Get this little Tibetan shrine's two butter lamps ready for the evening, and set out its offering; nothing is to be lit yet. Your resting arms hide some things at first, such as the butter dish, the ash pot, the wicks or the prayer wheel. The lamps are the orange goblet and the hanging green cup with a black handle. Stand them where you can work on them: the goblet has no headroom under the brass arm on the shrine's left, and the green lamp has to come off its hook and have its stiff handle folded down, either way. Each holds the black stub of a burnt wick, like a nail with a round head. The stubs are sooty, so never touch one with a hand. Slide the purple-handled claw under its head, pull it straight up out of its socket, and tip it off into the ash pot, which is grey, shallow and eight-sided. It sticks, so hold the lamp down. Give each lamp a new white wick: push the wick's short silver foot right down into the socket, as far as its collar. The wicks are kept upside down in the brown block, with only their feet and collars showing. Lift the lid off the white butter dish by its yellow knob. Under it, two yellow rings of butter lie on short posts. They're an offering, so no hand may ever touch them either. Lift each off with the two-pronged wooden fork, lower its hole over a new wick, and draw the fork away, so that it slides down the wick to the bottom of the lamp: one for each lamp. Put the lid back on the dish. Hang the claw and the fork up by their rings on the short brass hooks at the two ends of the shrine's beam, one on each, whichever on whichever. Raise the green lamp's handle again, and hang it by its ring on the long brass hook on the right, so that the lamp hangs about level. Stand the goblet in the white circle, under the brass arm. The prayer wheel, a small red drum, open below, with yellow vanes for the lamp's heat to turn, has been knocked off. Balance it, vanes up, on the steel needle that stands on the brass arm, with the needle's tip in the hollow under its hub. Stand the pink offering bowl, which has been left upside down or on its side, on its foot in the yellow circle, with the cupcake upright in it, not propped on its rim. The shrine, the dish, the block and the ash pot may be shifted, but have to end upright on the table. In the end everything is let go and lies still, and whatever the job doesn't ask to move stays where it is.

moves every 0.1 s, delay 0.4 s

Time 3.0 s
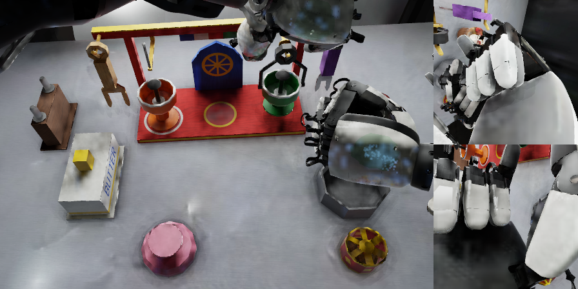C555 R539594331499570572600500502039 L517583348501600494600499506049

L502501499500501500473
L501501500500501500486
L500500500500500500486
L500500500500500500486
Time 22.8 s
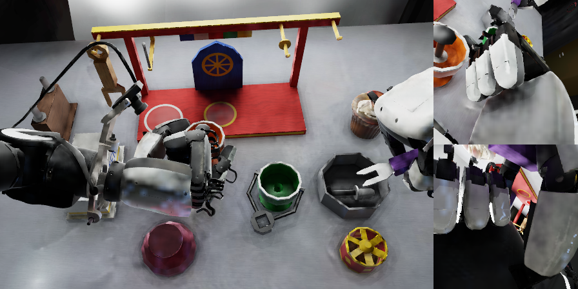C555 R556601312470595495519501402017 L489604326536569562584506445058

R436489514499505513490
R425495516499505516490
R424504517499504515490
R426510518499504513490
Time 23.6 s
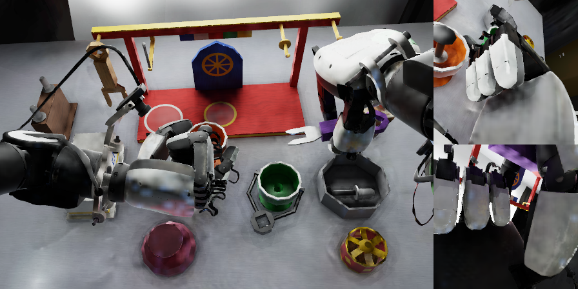C555 R529594320448586500503502400017 L490605326537569563583506445058

R486507500
R495503501
hold
hold
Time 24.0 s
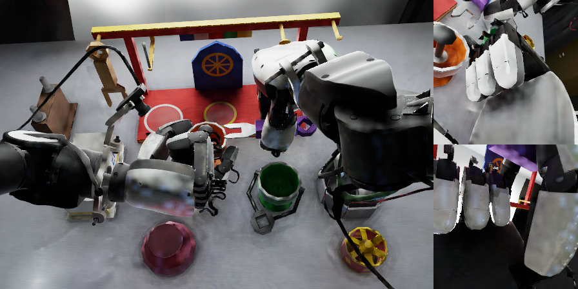C555 R510600325439580501499501400017 L490605326537569563583506445058

hold
hold
R496500502
R491500503
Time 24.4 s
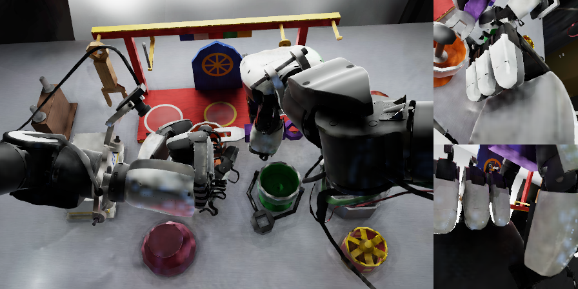C555 R508601325439580501500501400017 L490605326537569563584505445058

R486500502
R480499499
R481499498
R483499499
R489499500
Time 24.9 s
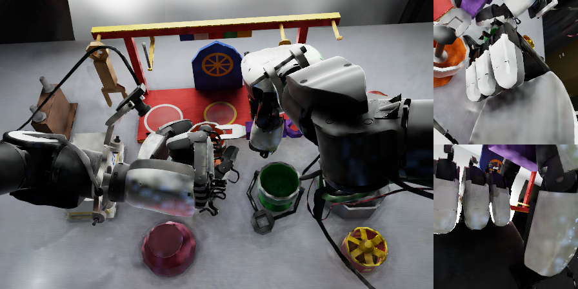C555 R508602326440580502498502400017 L490605326537569563584505445058

R493499500
R496496500
R498494500
R499488500
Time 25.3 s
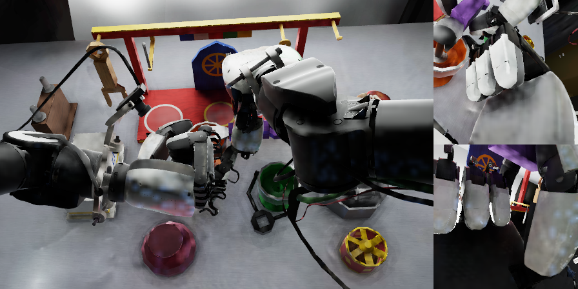C555 R502602326440580502499501400017 L490605326537569563584505445058

R499484500
R497477500
R499470501
R498469501
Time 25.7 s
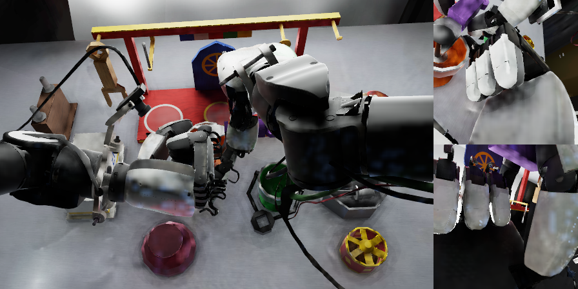C555 R501601326440580501499501400017 L490605326537569563584505445058

R499472501
R500484501
R500492501
R501498500
